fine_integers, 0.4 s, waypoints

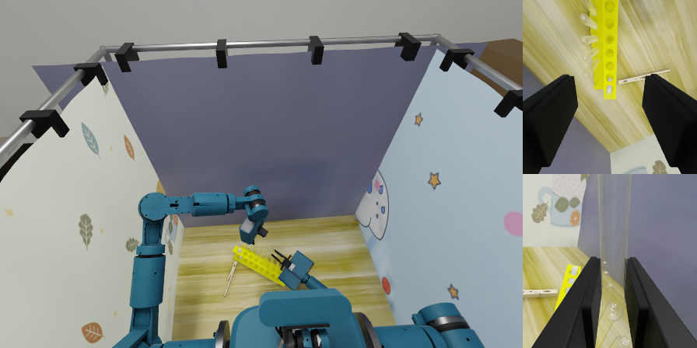R 408 -1 214, 70 71 -2, 68 -66 33, 14. L 440 85 320, 1 0 -100, -85 53 0, 44. Camera -77 71 1258, 68 -3 -73, -5 -100 -2
40753,-111,21440,-17310,-10928,-19446,1448,44013,8527,32046,-15240,27420,-38,4372

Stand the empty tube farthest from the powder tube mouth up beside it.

40936,3677,21369,-17002,-8836,-17494,871,44035,8507,32058,-15238,27421,-24,4400
